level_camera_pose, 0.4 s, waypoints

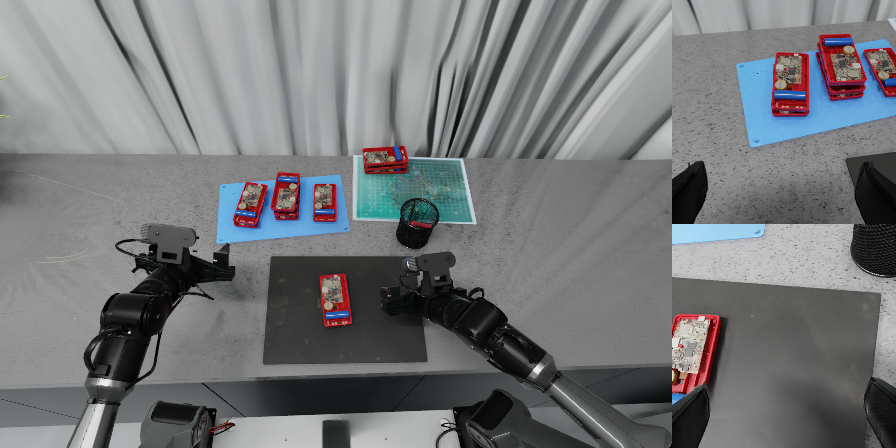R 155 715 323, -31 73 61, 95 20 25, 85. L -243 639 371, 10 52 85, 99 2 -12, 86. Camera 821, 2 83 56, 100 -2 0
R539679331469573561595520525085 L439660343510552585599502488086

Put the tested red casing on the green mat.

R533680327467576555593517532084 L445654345516553583598500481084
